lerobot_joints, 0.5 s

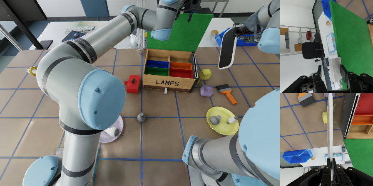R joints 60 -97 107 -136 -77 -197, 591 -474 388, 61 -8 -79, 14 99 0, 7. L joints -122 -128 -55 -26 97 85, 748 -201 454, 80 -35 -49, -45 19 -87, 46. Camera 1 -5 750, 55 3 -83, 1 -100 -2
{"right_j1.pos": 60.2, "right_j2.pos": -97.5, "right_j3.pos": 106.7, "right_j4.pos": -135.6, "right_j5.pos": -76.9, "right_j6.pos": -196.5, "right_grip.pos": 8, "left_j1.pos": -121.9, "left_j2.pos": -128.0, "left_j3.pos": -55.2, "left_j4.pos": -26.3, "left_j5.pos": 97.2, "left_j6.pos": 85.3, "left_grip.pos": 52}

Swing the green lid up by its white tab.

{"right_j1.pos": 60.2, "right_j2.pos": -97.5, "right_j3.pos": 106.7, "right_j4.pos": -135.6, "right_j5.pos": -76.9, "right_j6.pos": -196.5, "right_grip.pos": 0, "left_j1.pos": -120.7, "left_j2.pos": -133.9, "left_j3.pos": -45.3, "left_j4.pos": -29.7, "left_j5.pos": 96.3, "left_j6.pos": 86.1, "left_grip.pos": 51}
